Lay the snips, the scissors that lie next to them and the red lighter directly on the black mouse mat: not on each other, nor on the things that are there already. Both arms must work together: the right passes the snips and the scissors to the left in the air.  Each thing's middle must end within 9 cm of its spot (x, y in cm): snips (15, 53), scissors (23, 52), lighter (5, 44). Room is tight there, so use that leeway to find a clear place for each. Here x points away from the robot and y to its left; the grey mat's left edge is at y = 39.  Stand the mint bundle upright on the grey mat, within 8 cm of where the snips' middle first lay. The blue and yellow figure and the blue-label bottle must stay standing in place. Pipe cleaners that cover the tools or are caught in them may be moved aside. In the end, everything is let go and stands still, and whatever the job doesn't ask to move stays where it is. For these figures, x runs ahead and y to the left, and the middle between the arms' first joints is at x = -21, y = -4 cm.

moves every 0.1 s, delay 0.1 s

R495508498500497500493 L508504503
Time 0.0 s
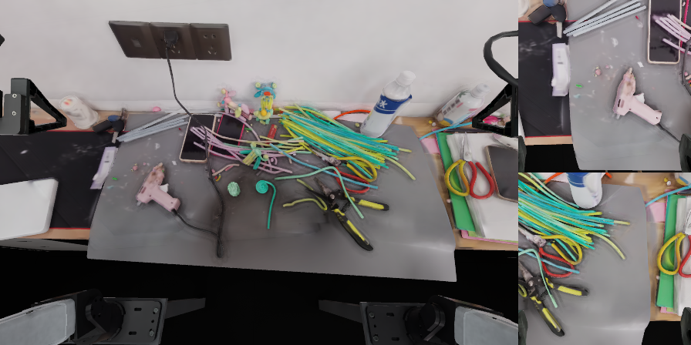C563 R592562309499589547600501501098 L416563307502590544600497500098

R490515497500495500493 L516509507501501500500
R481527493500491500484 L529515514503502500490
R472533491502486499487 L538518517504502500490
R463544487502481499475 L549522519505502500487
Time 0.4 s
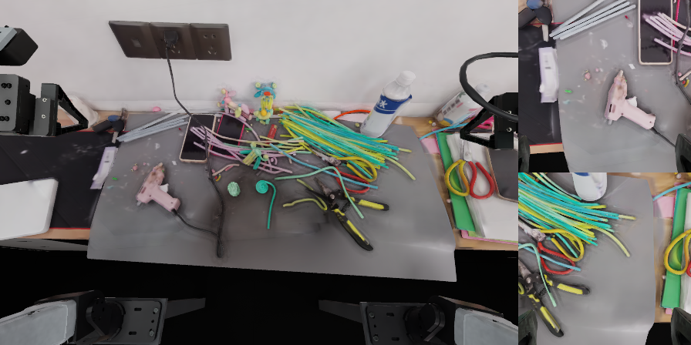C563 R588571308497589545600500507079 L426569311506590544600497493088

R459551485501479500481 L554524521506501500492
R456556484500478500475 L556527522506500500488
R455557485500478501483 L555529523505499500491
R458558485500481501484 L555533526504498501488
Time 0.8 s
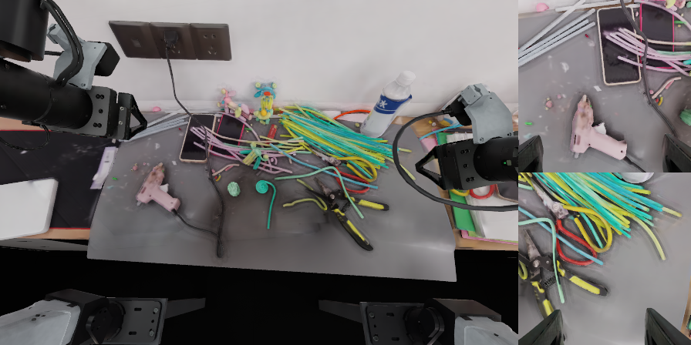C563 R574591304488589544596499529045 L447578320510586550599498485072

R461558485500483501491 L556535527503498501492
R468552487500488501500 L556535527504499501488
R475546488500493501500 L555534527504500500491
R483532492 L555534528505501500487
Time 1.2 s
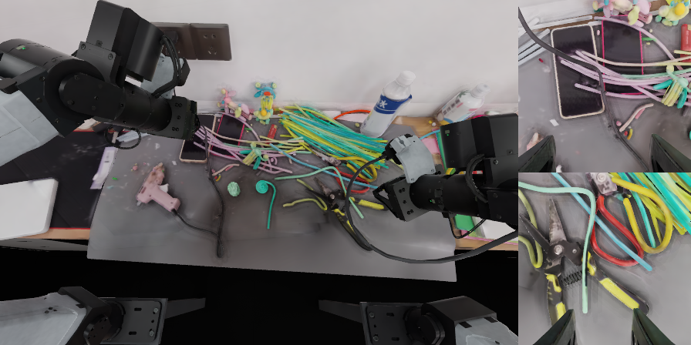C563 R563611300480589541589500545036 L468591329512584553598498480056

R488523493500499501500 L556533529505501501491
R494510497 L557531531505502501487
R497504498 L559525536507503499491
L558522539509503498491
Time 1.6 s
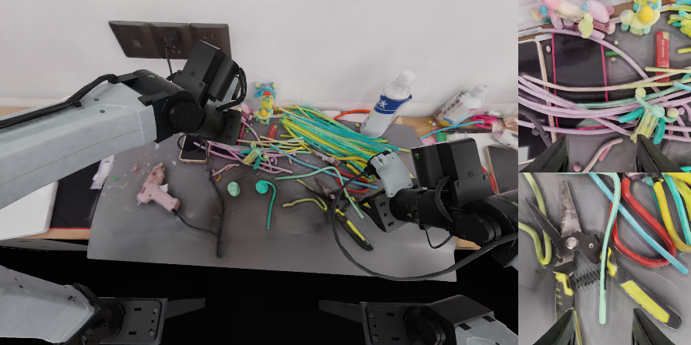C563 R561616298479589540589501546036 L487606339514583554597500475039

R498499501 L556525537508503498495
R498499501 L546528530506501499500
L539528526504500499500
L528518520504499499500
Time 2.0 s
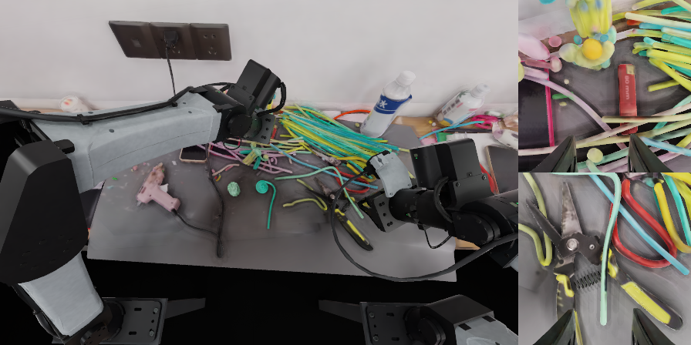C563 R560616298479589541589501546036 L502619348516581556596501471034

L523509518505499498500
L515498513505499498500
L511492510504499498500
L508490509504499498500
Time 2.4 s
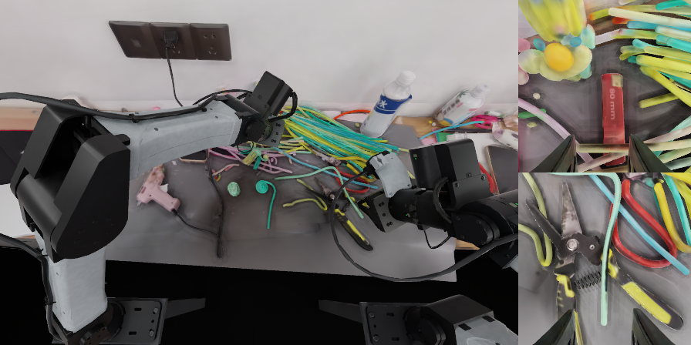C563 R560616298479589541589500545036 L506624350516581557596502471034

L508491508504499498500
L506493507503499498500
L506493506503499498500
L506494505503499499500
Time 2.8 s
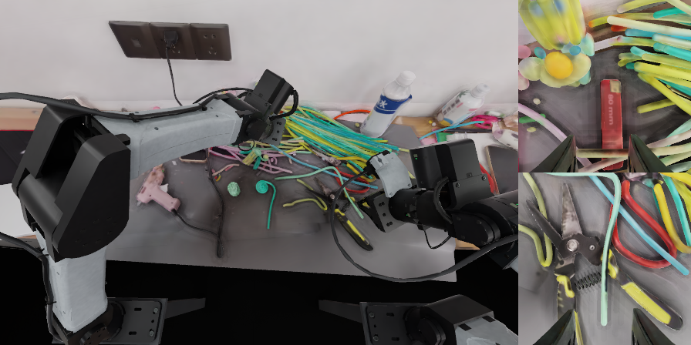C563 R560616298479589541589500546036 L507623352517579558596501471034

L504496503
L502498502
hold
hold
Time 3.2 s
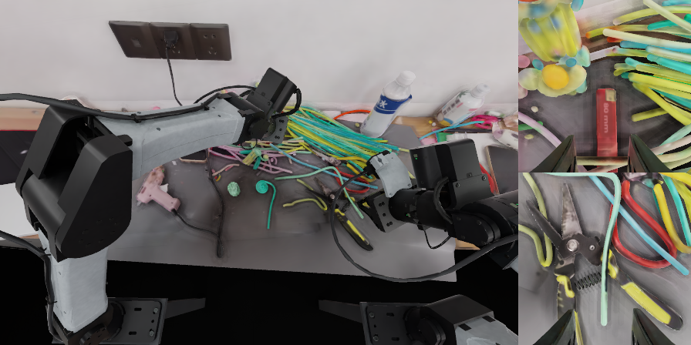C563 R560616298479589541589500545036 L508622352517578560596501471034

hold
R500508498500501500500 L502505505
R501517497500502500500 L504511510
R502525495499503499500 L505518512
R502528495498504499500 L504522512
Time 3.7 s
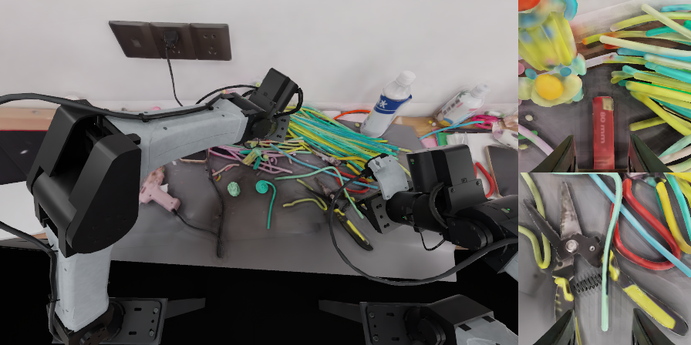C563 R560620298479588543589500545036 L510624355517578560596501472034

R502526497498503499500 L503519509
R502525497497503499500 L501516507
R502521498497502499500 L500512506
R501518499497501499500 L500511506
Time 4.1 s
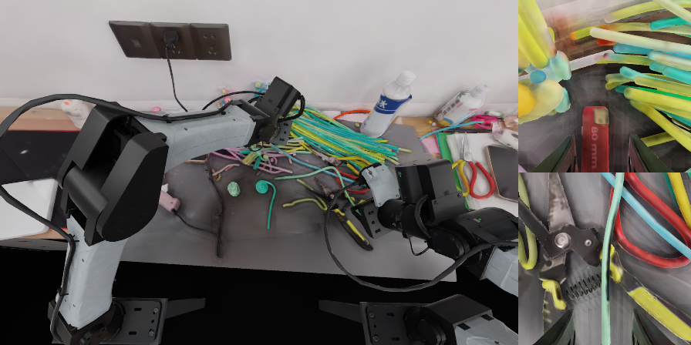C563 R560627298480588544590500543036 L512631357517578560596501472034

R501512499 L498507504
R501508498 L497504503
R501504498 L497501502
R501504499 L497500502
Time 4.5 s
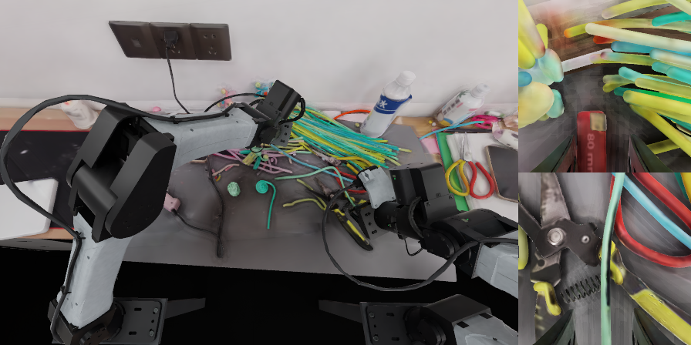C563 R560630298480588543590500543036 L512632357517578560596501472034

R501504499 L497501502
R501504499 L497500502
R501502499 L497501502
L497501502
L498500501
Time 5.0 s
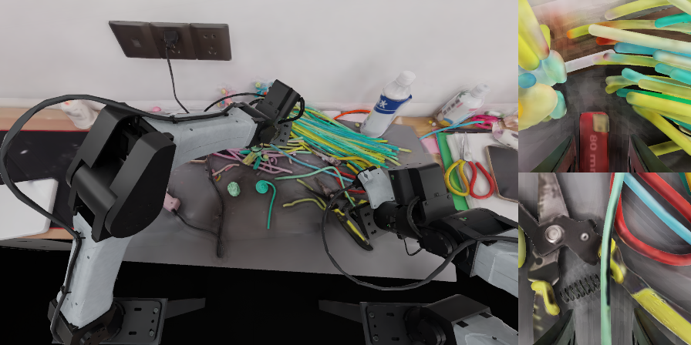C563 R560630298480589542590500543036 L511632358517578560596501472034

hold
hold
hold
R500500500500500500464 L501502499
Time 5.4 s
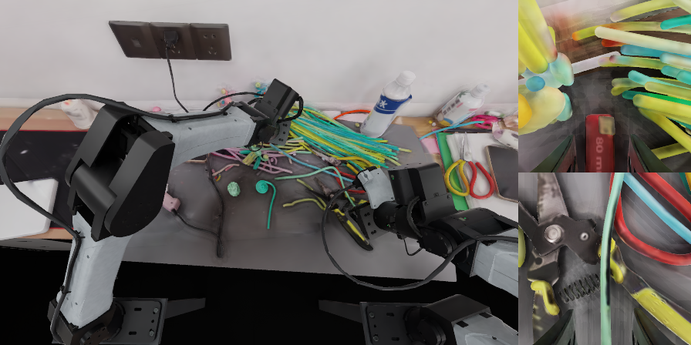C563 R560630298480589542590500543036 L511632358516578560596502472034

R500500500500500500464 L500504499
R500500500500500500487 L500504499499500500465
L499505499499500500465
L499505498499500500483
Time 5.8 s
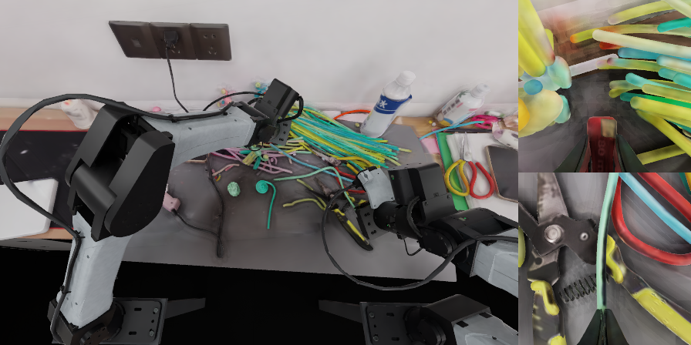C563 R560630298480589542590500543001 L511632358517578561596501471017

L499505498499500500483
L499505498499500501483
R504499500 L498505498
R507498500499500499499 L498505498
R511495500499500498499 L499505498
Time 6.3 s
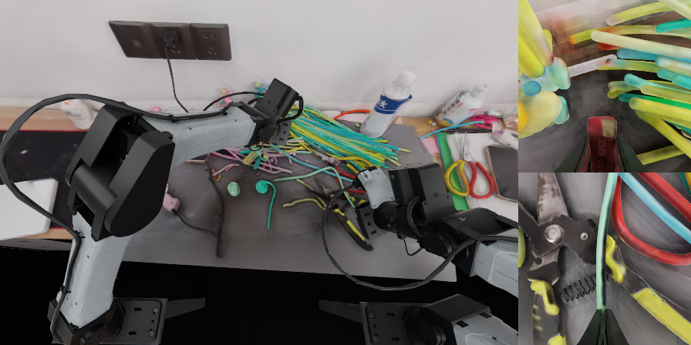C563 R560631297480589541591500542002 L512632358518578561596501471017

R515493501499500497499 L499504498
R517490503499499496499 L500502499502500500490
R518490505500499495499 L501500500505501499490
R513483506505499498499 L501499500508500498490
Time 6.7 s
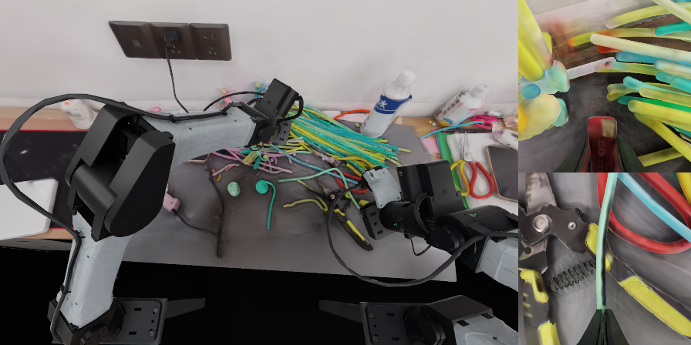C563 R564629297481590539591501542002 L512632360519575563596500471017

R509476506509499501499 L499498497510499498490
R504470505512498504499 L497495495511497499490
R499468504513497507499 L496494495512496499490
R490477492509493507499 L497493496512496500490
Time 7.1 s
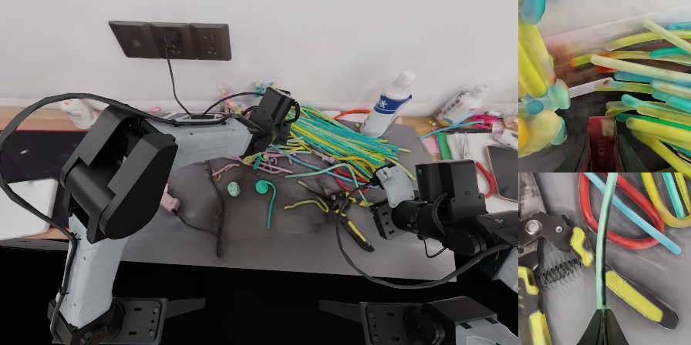C563 R567623297481586546591498541002 L513631362522565573596498472017

R483487480504489505499 L499493497511497500490
R474495464501483504499 L500493498510498501490
R466498452500478504499 L502492499509499501490
R465498453501478504499 L504488500505499502490
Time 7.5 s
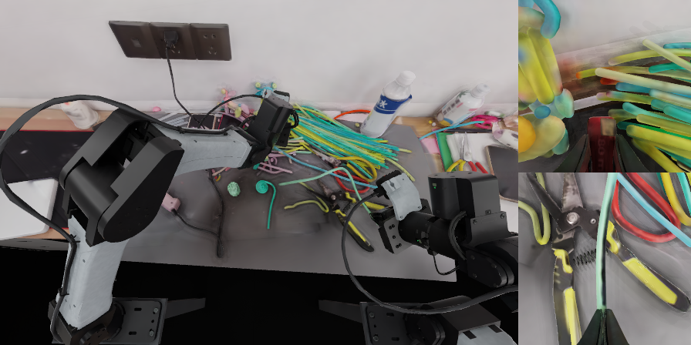C563 R561620286472585544585500553002 L513629363523555581597499474017

R468498457501481504499 L506484501500499503490
R478509471499489504499 L508478501496499503490
R488520482499495502499 L511469503496498501490
R497530493 L510466499494496500490
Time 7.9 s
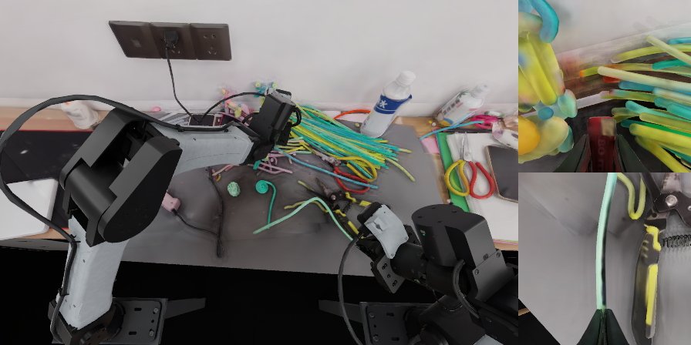C563 R552622274460584538572503569002 L513628363518562576596504474017

R499534497 L507467494491494499490
R501529499 L507469492493494498490
R501522498 L508469494496494496490
R500511500 L509474497499495495490
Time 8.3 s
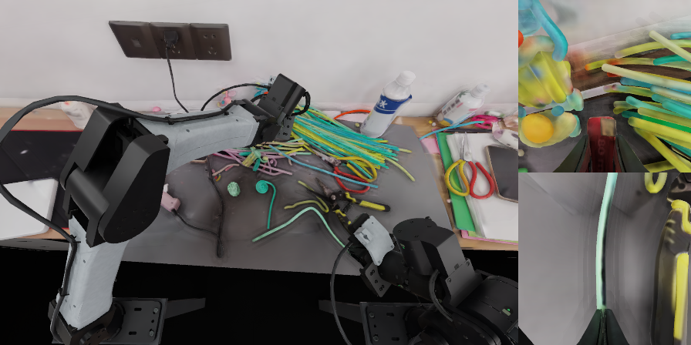C563 R552632274460583539573503569002 L512624360512573568597505478017

R500506499 L509478499501496495490
R499502500500500501523 L508482500502497495490
R499501500500500501523 L507485499502498496490
R499500501500500501514 L507486499502499497490
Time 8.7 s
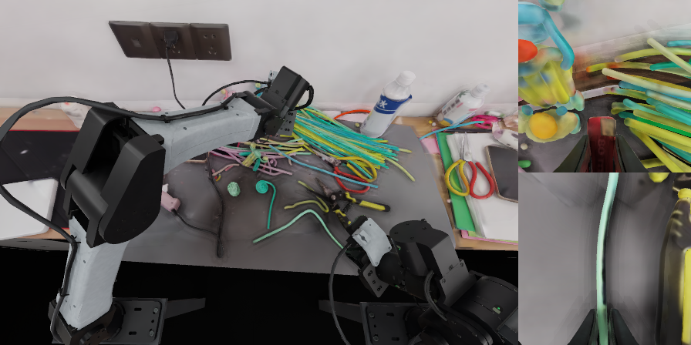C563 R552633273461584538573503569023 L512622360511573567598503480017

L507486499503499497490
L506487499502499498490
L504488499
R500492500 L501489501
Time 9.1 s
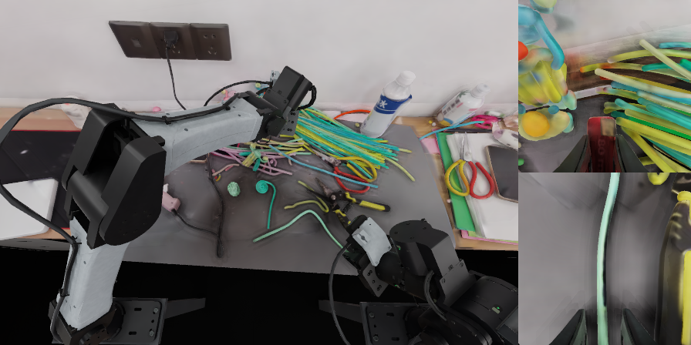C563 R552633274460583539573503569024 L514620360513572568598501480017

R500483500 L499492502
R503470502502501501500 L498494501
R505458508505502502500 L499494501
R513455516509505504514 L499495500
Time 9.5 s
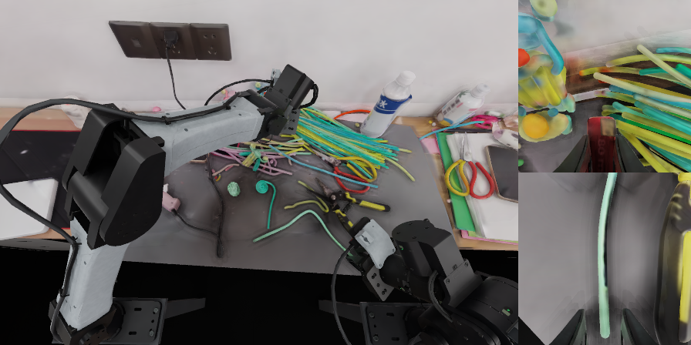C563 R555630272464586536575503566024 L514620360512572568598502481017

R521460518511506505514 L499495500
R520470514511503504512 L500495500
R513474511511498503505 L500495500
R503478507509494503500 L500495500
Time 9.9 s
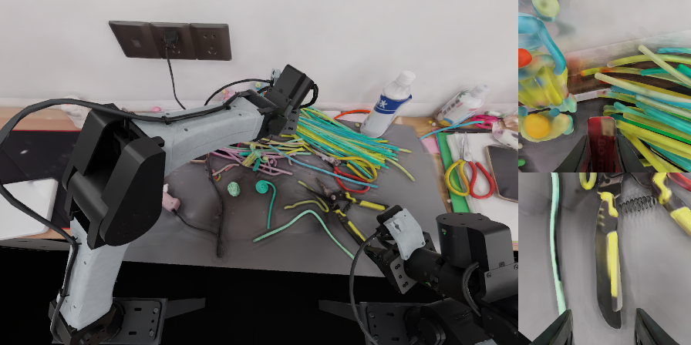C563 R564623276467583546583502556042 L514620360512572568598502481017

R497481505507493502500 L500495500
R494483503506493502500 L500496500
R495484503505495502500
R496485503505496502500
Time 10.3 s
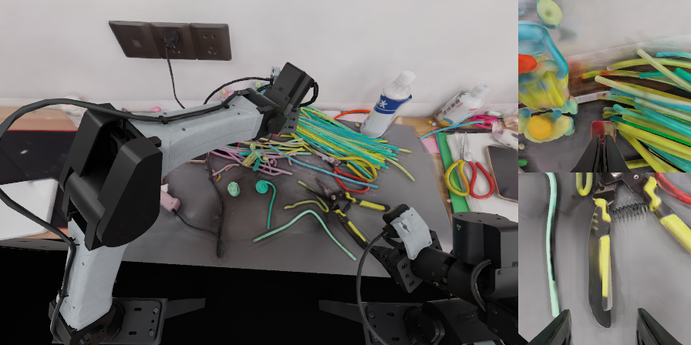C563 R564622277465581547581501559042 L514618360512571569598501481000

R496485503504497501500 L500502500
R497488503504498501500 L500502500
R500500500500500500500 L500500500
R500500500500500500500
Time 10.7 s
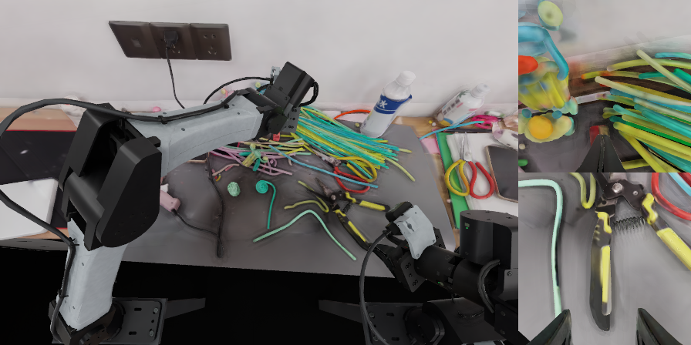C563 R563619278463579549580500560042 L514618360512572569598501481000

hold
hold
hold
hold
